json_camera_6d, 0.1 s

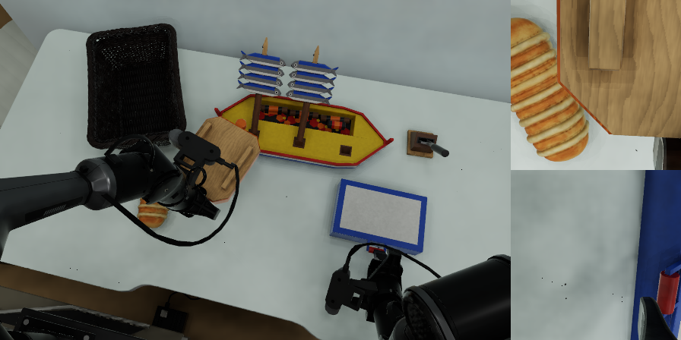R 228 174 749, 16 -37 92, 16 -91 -39, 27. L -117 52 724, 9 20 97, 86 47 -18, 19. Camera 823, 0 -37 -93
{"right": {"position": [0.228, 0.174, 0.749], "rotation": [-0.975, -0.205, 0.084, 0.158, -0.907, -0.389], "gripper": 0.027}, "left": {"position": [-0.117, 0.052, 0.724], "rotation": [0.494, -0.859, 0.133, 0.865, 0.469, -0.180], "gripper": 0.019}}

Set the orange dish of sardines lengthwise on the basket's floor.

{"right": {"position": [0.228, 0.174, 0.750], "rotation": [-0.975, -0.206, 0.084, 0.157, -0.907, -0.391], "gripper": 0.029}, "left": {"position": [-0.130, 0.011, 0.708], "rotation": [0.399, -0.913, 0.083, 0.908, 0.381, -0.174], "gripper": 0.000}}
